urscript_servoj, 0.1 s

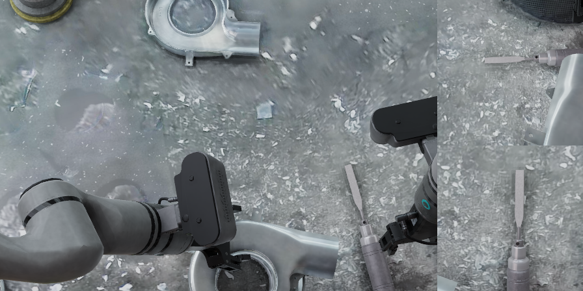R joints 41 75 -118 -114 -98 -104 244, 190 -229 121, -19 -2 -98, 3 -100 2, 56. L joints -62 -71 154 107 90 36 -158, 252 4 118, -1 -55 -84, -100 4 -1, 63. Camera 124 55 948, 29 -6 -95, -22 -98 0
servoj([0.7208, 1.3089, -2.0676, -1.9894, -1.7043, -1.8200, 4.2596]) # right
rq_move(32) # right
servoj([-1.0806, -1.2456, 2.6841, 1.8664, 1.5732, 0.6239, -2.7538]) # left
rq_move(6) # left

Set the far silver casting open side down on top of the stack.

servoj([-1.0685, -1.1329, 2.6206, 1.9175, 1.4467, 0.6703, -2.6714]) # left
rq_move(2) # left
